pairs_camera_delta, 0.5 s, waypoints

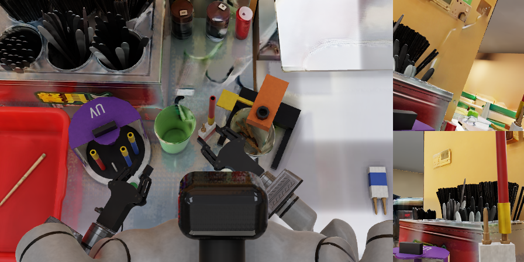R 29 11 1107, -72 -65 22, 69 -68 23, 37. L -113 77 1063, 49 -84 22, 79 33 -51, 25. Camera 1220, 0 -33 -95

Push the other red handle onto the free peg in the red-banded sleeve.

R: position x=+1 y=+1 z=+3 rotation rx=-0.2 ry=+0.3 rz=+0.0 grip=-37 | L: position x=-109 y=+61 z=+66 rotation rx=-3.8 ry=-27.8 rz=-15.1 grip=+1
